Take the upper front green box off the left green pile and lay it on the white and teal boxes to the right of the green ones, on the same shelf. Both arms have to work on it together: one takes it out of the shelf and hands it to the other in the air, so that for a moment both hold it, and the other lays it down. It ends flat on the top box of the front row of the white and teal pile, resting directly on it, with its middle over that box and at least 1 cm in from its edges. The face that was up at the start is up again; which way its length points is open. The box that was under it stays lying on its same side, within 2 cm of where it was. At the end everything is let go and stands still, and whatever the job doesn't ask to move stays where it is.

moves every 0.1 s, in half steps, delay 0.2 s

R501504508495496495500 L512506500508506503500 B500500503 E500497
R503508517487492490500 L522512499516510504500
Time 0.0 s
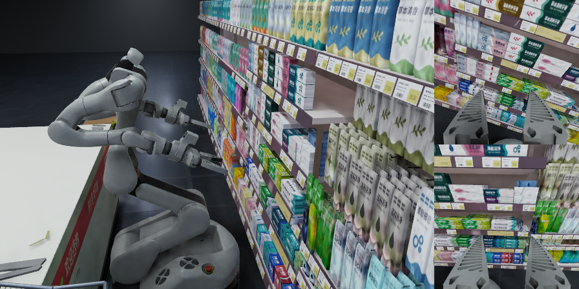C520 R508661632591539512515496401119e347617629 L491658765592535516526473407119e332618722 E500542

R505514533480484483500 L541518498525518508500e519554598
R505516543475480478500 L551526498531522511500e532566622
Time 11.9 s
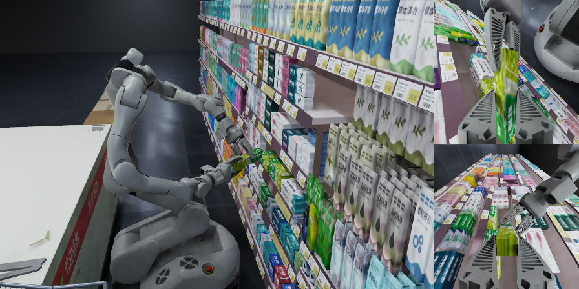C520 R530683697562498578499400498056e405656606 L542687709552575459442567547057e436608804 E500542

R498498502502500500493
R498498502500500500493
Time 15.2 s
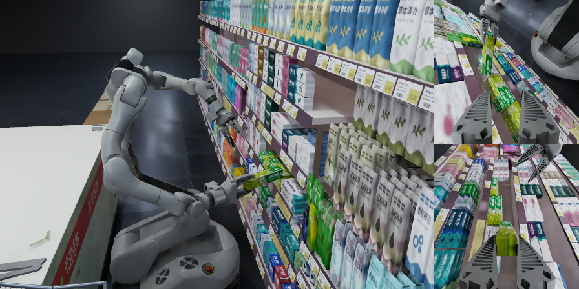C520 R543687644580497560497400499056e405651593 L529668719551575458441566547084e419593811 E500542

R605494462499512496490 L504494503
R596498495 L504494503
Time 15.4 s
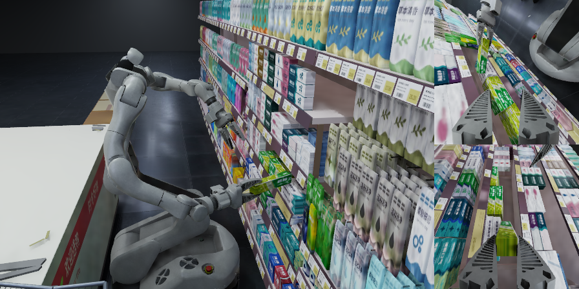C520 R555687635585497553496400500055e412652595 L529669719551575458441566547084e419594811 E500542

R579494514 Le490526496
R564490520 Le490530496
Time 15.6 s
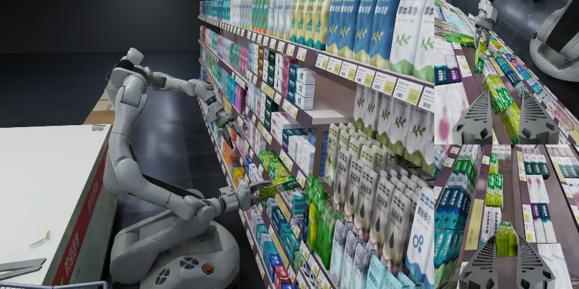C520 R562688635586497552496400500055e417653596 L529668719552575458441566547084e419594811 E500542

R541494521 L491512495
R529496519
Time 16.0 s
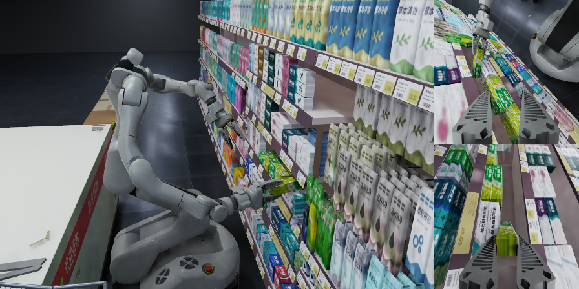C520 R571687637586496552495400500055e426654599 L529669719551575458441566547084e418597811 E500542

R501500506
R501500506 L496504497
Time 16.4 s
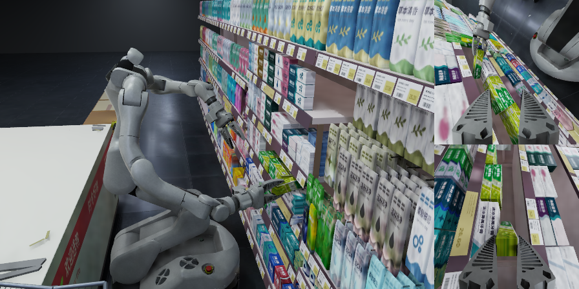C520 R571687638585496552495400500055e427654599 L529669719551575458441566547084e418598811 E500542

R501500504
hold
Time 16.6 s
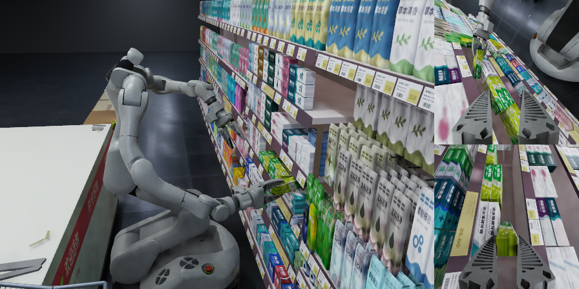C520 R571687638585496552495400500055e427655599 L529668719552575458441566547084e418599811 E500542

hold
hold
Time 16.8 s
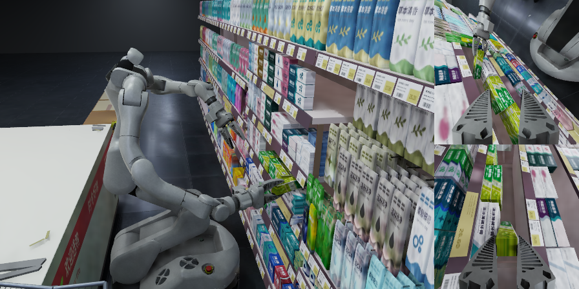C520 R571687638585496552495400501055e427655600 L529668719552575458441566547084e418599811 E500542

hold
R500504500
R502510500500502500490
R502508498
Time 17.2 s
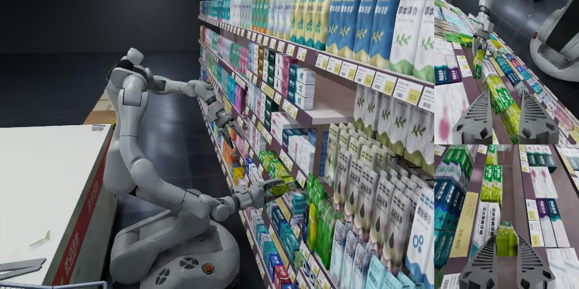C520 R571688639585496552495400501055e427655600 L529668719552575458441566547084e418599811 E500542

R502506498
R500508498
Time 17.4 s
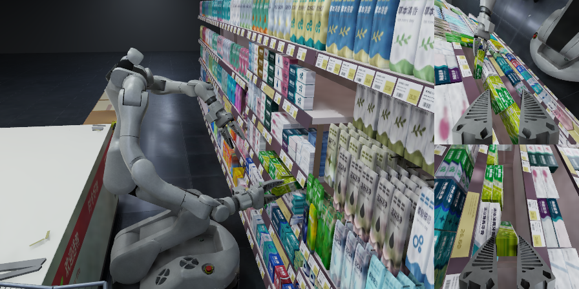C520 R572689639586496552495400501055e428655600 L529668719552575458441566547084e418599811 E500542

R500508498
R502506498
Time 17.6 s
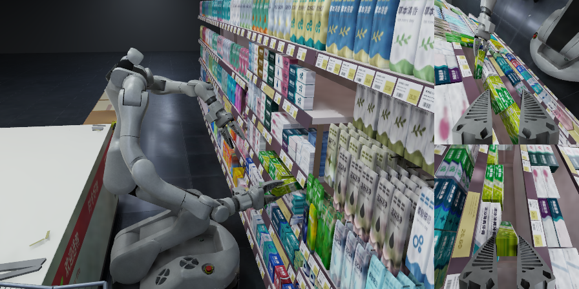C520 R572690639586496552495400501055e428655600 L529668719552575458441566547084e418599811 E500542

R502508498
R500510500
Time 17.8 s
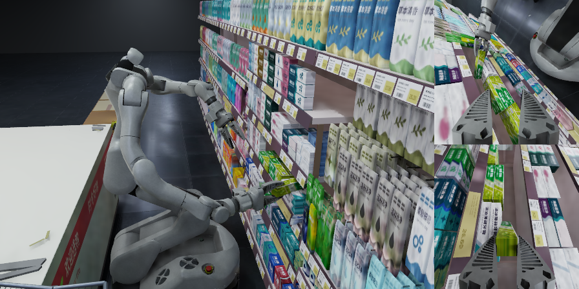C520 R572690639586495552494400500055e428655601 L529668719552575458441566547084e418599811 E500542

R500500500
hold
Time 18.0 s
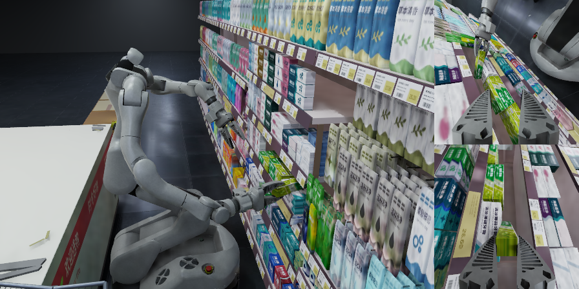C520 R572690639586495551494400500055e429655601 L529668719552575458441566547084e418599811 E500542

hold
R499502494
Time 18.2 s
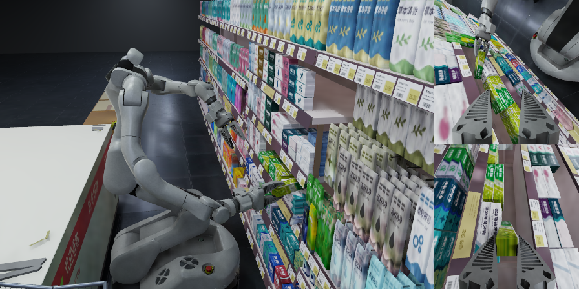C520 R572690640585495552494400501055e429655601 L529668719552575458441566547084e418599811 E500542

R501502494
R501502494500502500516
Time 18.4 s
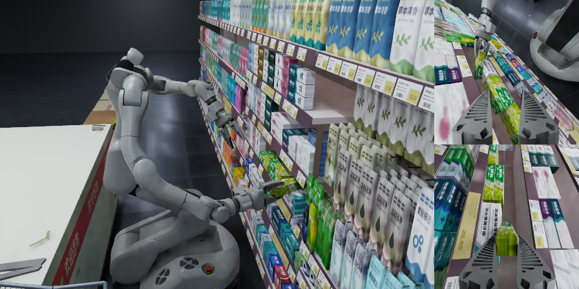C520 R572690640585495552494400501055e429655601 L529668719552575458441566547084e418599811 E500542

R501502494500500500516
R501500496500500500511
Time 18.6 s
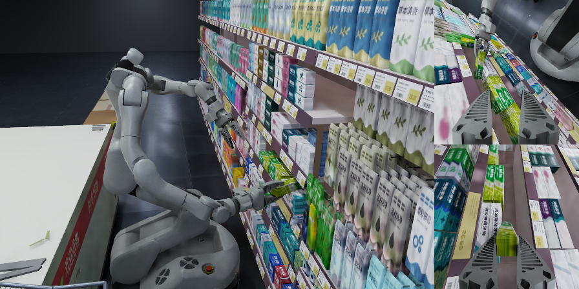C520 R572690639585495552494400501059e429655601 L529668719552575458441566547084e418599811 E500542

hold
R500496502
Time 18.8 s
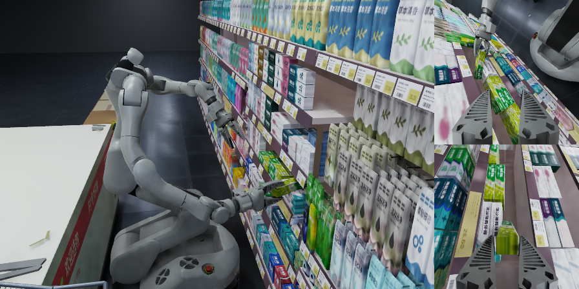C520 R572691639586496551495400501069e429655601 L529668719552575458441566547084e418599811 E500542

hold
hold
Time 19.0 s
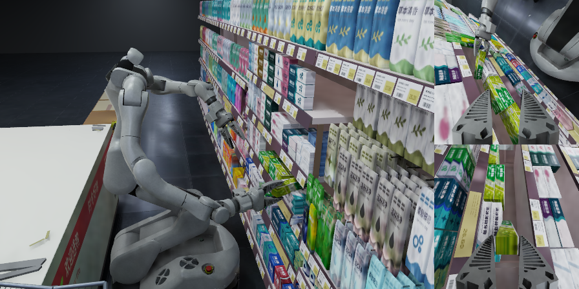C520 R572691639586496552494400501069e429655601 L529668719552575458441566547084e418599811 E500542

R496498497502500498511
R495498495502500498511
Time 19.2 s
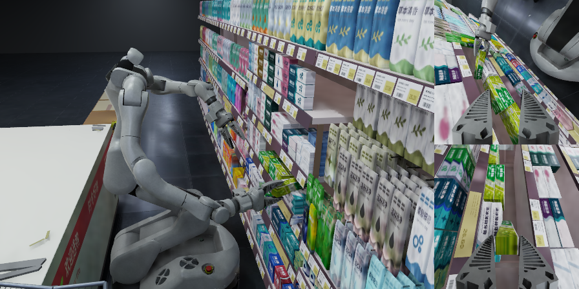C520 R572690639586495552494400501072e429655601 L529668719552575458441566547084e418599811 E500542

R481502489500500500506
R467504481
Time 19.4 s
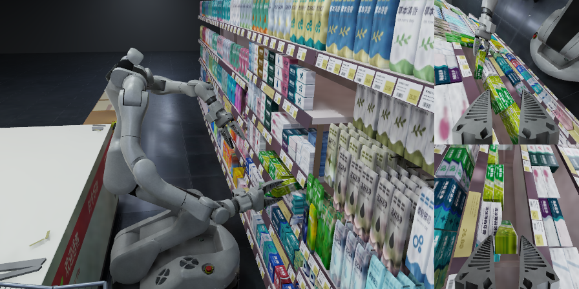C520 R571690638586495551494400500079e428655601 L529668719552575458441566547084e418599811 E500542

R451504466
R440504458
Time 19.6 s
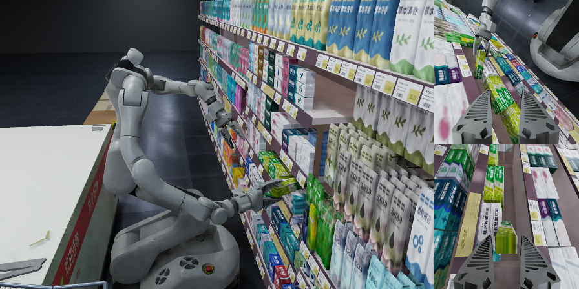C520 R567690636585494552494400500079e425654599 L529668719552575458441566547084e418599811 E500542

R435506460
R439508462
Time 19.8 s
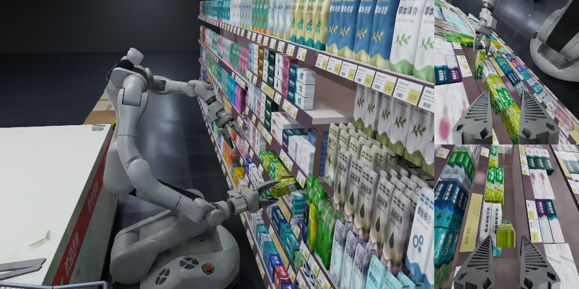C520 R562690632586494551493400500079e420653596 L529668719552575458441566547084e418599811 E500542

R452506470
R465504478
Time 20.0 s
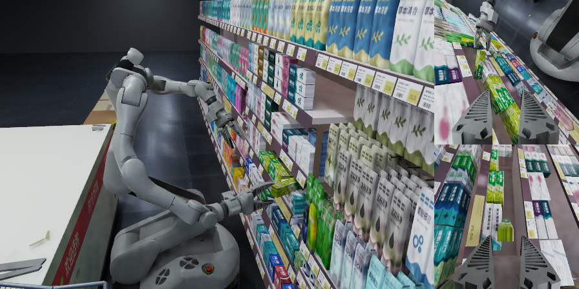C520 R557691630586494552494400500079e417653594 L529668719552575458441566547084e418599811 E500542

R482502487
R493500493
